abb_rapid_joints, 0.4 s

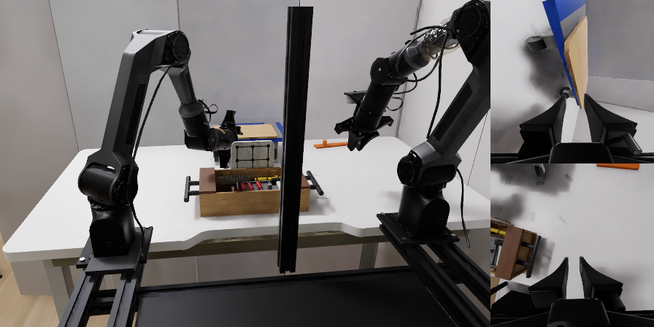R joints 9 68 -33 1 37 -7, 241 -261 133, 36 10 -93, 27 -96 0, 18. L joints -36 119 -46 -7 -51 -87, 408 33 102, 81 -48 -32, 28 -17 95, 30. Camera -617 126 475, 91 -10 -40, -11 -99 0
T_ROB_R: MoveAbsJ [9.3,68.1,-33.3,1.1,36.9,-7.3], vmax, fine, tool0;
T_ROB_R: g_MoveTo 18.5;
T_ROB_L: MoveAbsJ [-36.4,119.3,-45.8,-7.4,-50.9,-86.8], vmax, fine, tool0;
T_ROB_L: g_MoveTo 30.5;

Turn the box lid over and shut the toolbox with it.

T_ROB_R: MoveAbsJ [7.2,66.9,-32.2,1.7,39.0,-9.4], vmax, fine, tool0;
T_ROB_R: g_MoveTo 19.8;
T_ROB_L: MoveAbsJ [-35.0,120.8,-45.6,-6.6,-54.0,-87.2], vmax, fine, tool0;
T_ROB_L: g_MoveTo 31.0;
